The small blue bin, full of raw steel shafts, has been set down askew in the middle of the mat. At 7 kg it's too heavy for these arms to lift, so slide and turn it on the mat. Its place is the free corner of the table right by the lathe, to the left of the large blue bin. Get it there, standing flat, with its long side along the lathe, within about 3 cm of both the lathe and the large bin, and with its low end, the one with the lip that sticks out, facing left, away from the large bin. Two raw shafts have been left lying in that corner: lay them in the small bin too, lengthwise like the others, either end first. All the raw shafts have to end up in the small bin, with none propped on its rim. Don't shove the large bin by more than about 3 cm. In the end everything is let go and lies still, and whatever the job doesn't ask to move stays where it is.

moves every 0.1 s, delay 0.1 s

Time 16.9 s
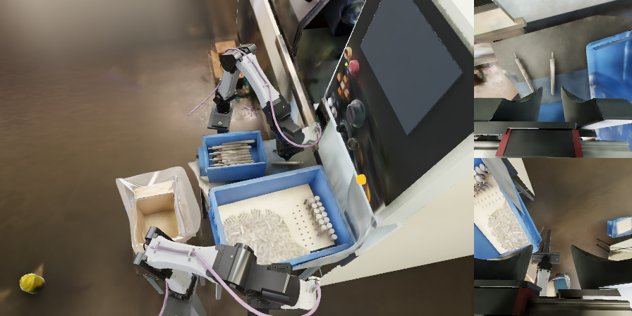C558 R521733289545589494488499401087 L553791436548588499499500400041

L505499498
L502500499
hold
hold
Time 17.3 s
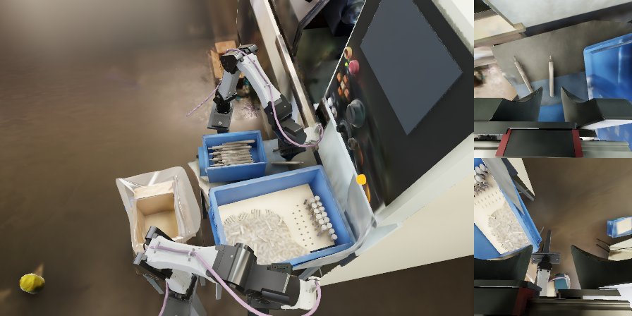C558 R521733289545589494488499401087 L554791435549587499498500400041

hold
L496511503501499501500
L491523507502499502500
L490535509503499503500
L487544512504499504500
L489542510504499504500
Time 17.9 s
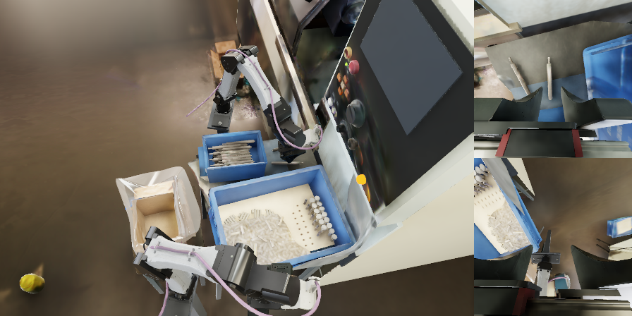C558 R521733289545589494488499401087 L555795434550587497498498400041

L489537510504499504500
L491529507503499504500
L493524506503499503500
L493518506503499503500
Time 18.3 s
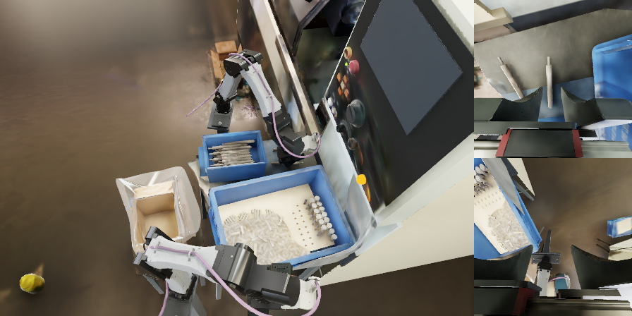C558 R521733289545589494488499401087 L555804434549587498498499400041

L492514508503499503500
L492510508502499502500
L492509507502499502500
L491509508502499502500
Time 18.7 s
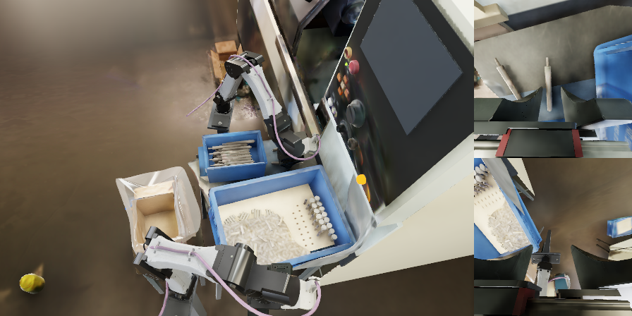C558 R521733289545589494488499401087 L555806434549587499498499400041

L491509508502499503500
L493507507502499502500
L495503503
L496502502
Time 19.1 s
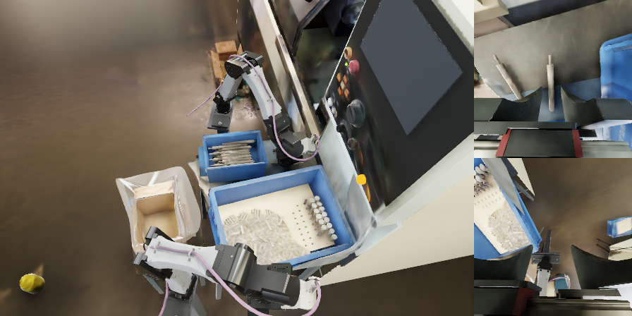C558 R521733289545589494488499401087 L554807436547588500499501400041

L497502502
L497502502
L497502502501500501460
L497502502501500501460
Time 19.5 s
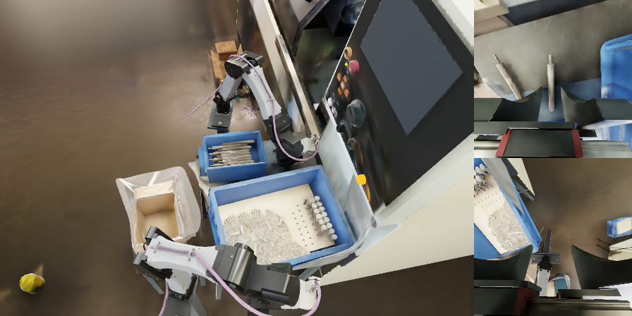C558 R521733289545589494488499401087 L554807435547588500499501400031

L497502502501500501480
L497501502501500501489
L497502502501500501489
L498502502501500501489
L498484502
L498467502
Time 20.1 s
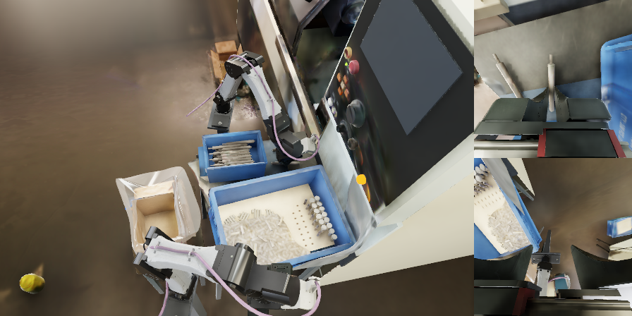C558 R521733289545589494488499401087 L553807436547589501500501400012

L503441503500503507490
L512415498495506511490
L508409492490505511490
L493418493489505510490
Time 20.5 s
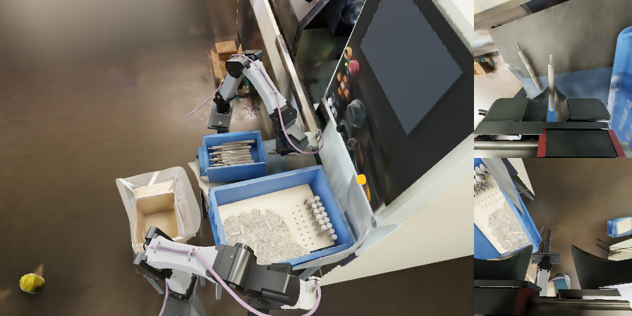C558 R521733289545589494488499401087 L551791442530595509499510401012

L458440496491503505490
L438453496491499500490
L422461499491495490490
L416468504492491484490
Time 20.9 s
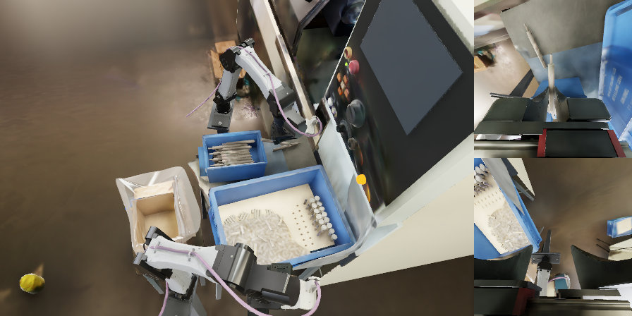C558 R521733289545589494488499401087 L536779443524597506496507400012

L421480510495487481490
L430488512495484479490
L451503510495483482490
L468513506493484485490
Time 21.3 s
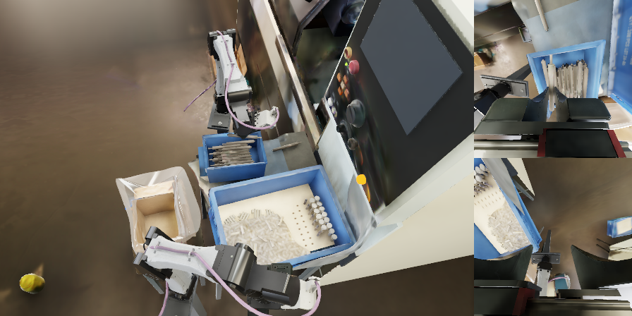C558 R521733289545589494488499401087 L502775447539592506498508400012

L490522502493486489490
L501527499493490492490
L506523493494494494490
L507518493497497495490
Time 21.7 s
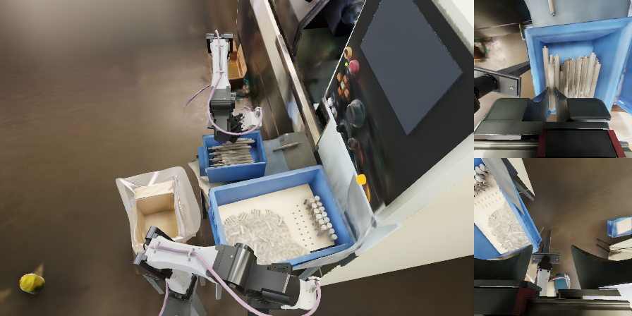C558 R521733289545589494488499401087 L499786448544589508510504401012

L506508493498499496490
L505502497499500497490
L505497497499500497490
L504496497498500497490
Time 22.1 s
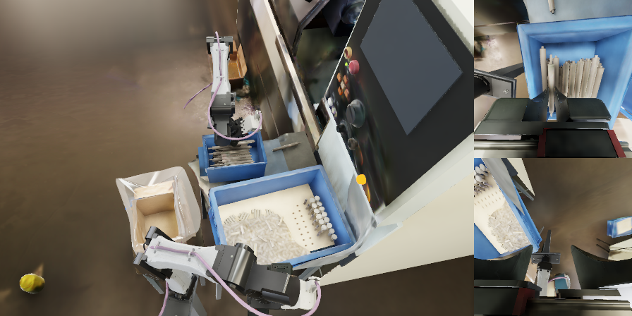C558 R521733289545589494488499401087 L499789447545589508511504401012

L504496497498500497490
L504496497498500497490
L504497497498501497490
L503497497
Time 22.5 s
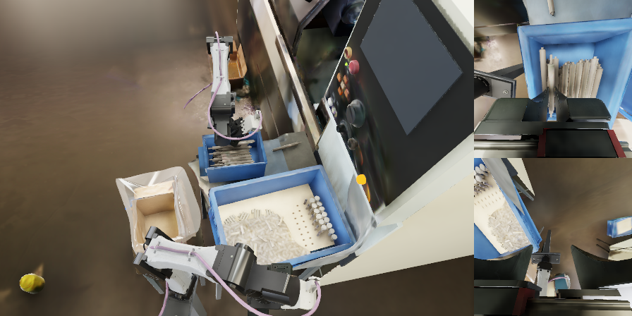C558 R521733289545589494488499401087 L500789447547588508511503401012

L501497499
L500498500
hold
hold
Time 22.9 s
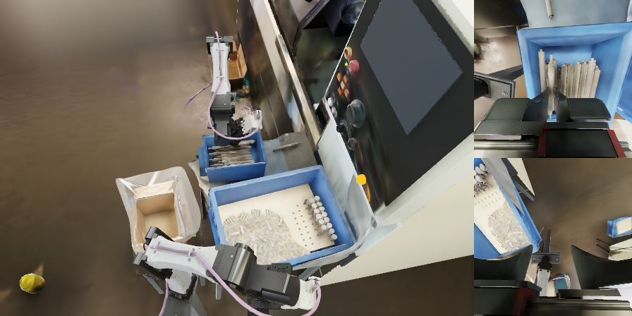C558 R521733289545589494488499401087 L501789446548588507511502401012

hold
hold
hold
hold
hold
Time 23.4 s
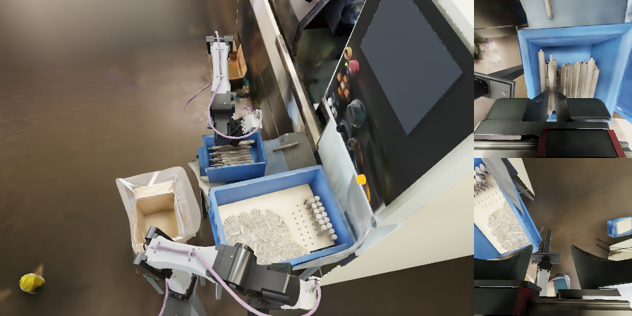C558 R521733289545589494488499401087 L501788446548588507511501401012

hold
L500500500501500501514
L500500500500500501513
L499500499500500501511
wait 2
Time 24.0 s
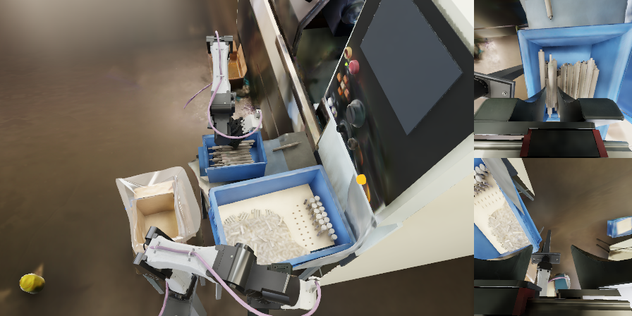C558 R521733289545589494488499401087 L501788446548588506511501401024

hold
L499484499
L499468500
L509457497498499500518
L520456496496498500518
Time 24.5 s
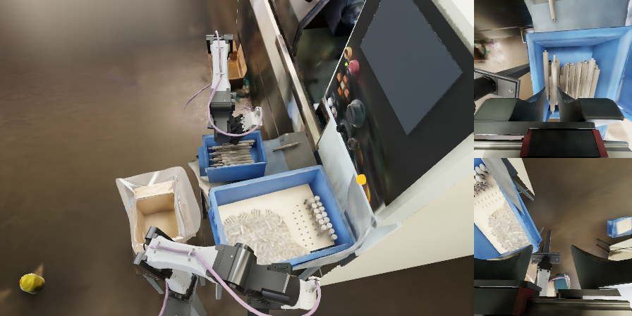C558 R521733289545589494488499401087 L501781447548587508511504401032

L547467505497495501510
L567478513499494501500
L578494519501495501500
L578505518501497501500
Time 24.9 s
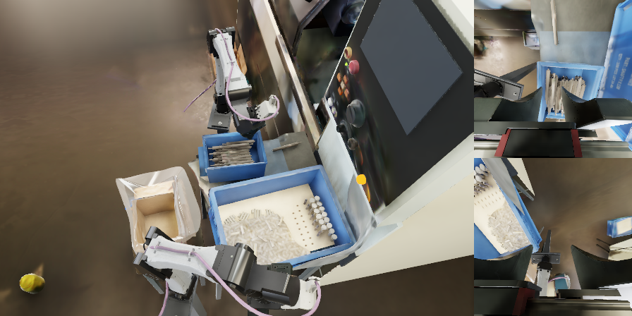C558 R521733289545589494488499401087 L518774450547588511522500403042

L570524518502498502500
L561543518505499504500
L546554518507500506500
L536555516507500507500
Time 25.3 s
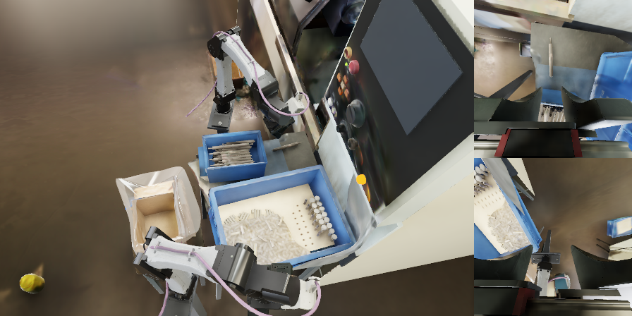C558 R521733289545589494488499401087 L544780454549587511531495405042

L526541510505501506500
L521531506504501505500
L510520504503501504500
L504513503502501503500
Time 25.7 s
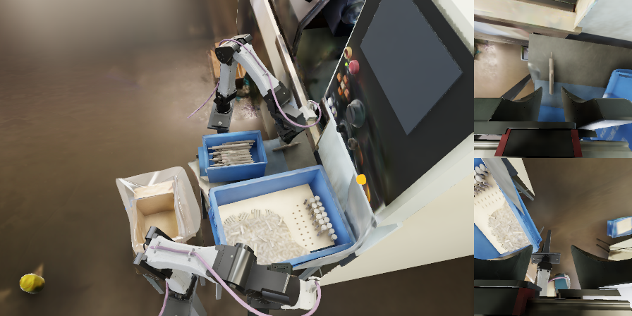C558 R521733289545589494488499401087 L553792456546588515532500405042

L501507502
L501507502
L501507502
L501507502
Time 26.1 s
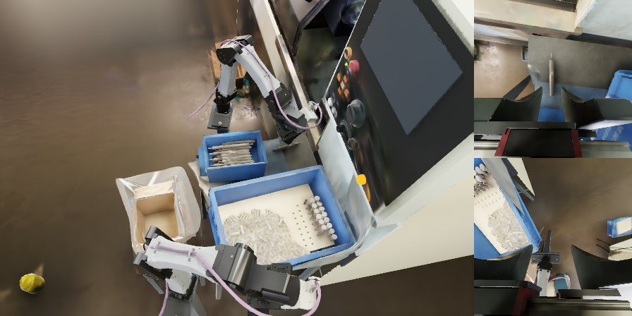C558 R521733289545589494488499401087 L554793456546588515531500405042

L500507502
L499505502
L499503501
L499502501
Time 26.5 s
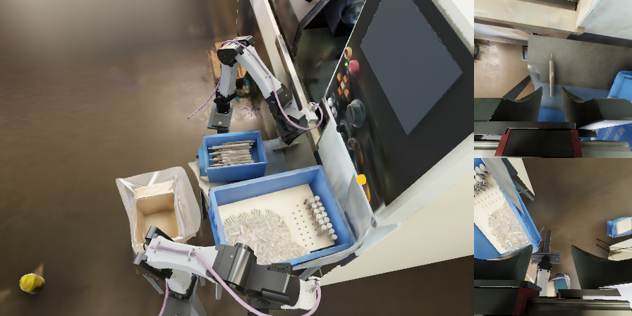C558 R521733289545589494488499401087 L554794457544588516532501405042

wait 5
L496513503
L492526506501501501500
L492531506
L496530503
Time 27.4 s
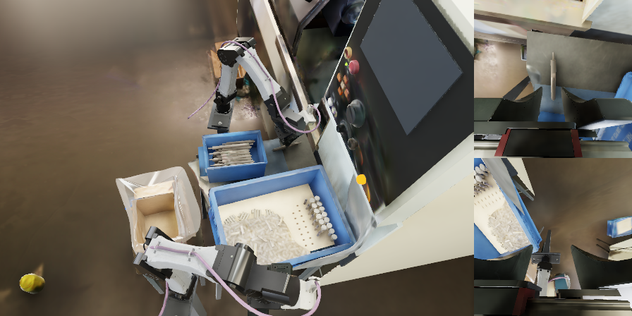C558 R521733289545589494488499401087 L553801458544588516531502405042

L501522498
L502517498
L502508497
L501503499
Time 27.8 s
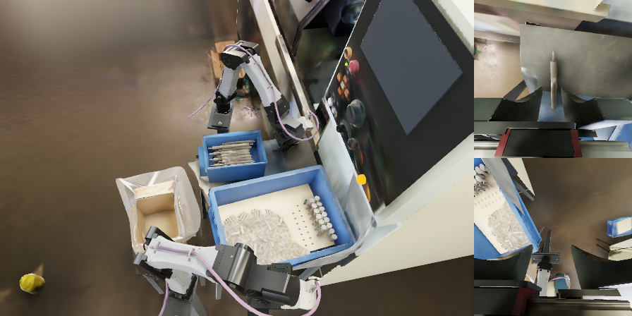C558 R521733289545589494488499401087 L553807458543589516531502405042

L500502499
L500502499
L500502499
L500502499
L500502499
L500502499
L500502499500500500460
L500502499500500500460
